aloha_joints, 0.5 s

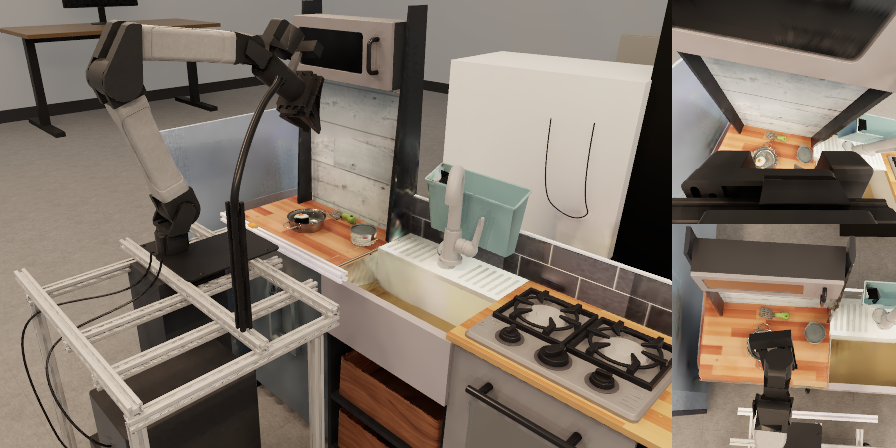R joints -2 72 65 -31 -6 -11, 352 -8 367, 79 6 -61, 15 -98 9, 30. Camera -437 -950 679, 62 67 -40, 74 -68 0
[-0.044, 1.251, 1.132, -0.549, -0.098, -0.199, 0.40]

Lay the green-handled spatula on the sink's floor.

[-0.098, 1.476, 1.012, -0.407, -0.395, -0.842, 0.36]
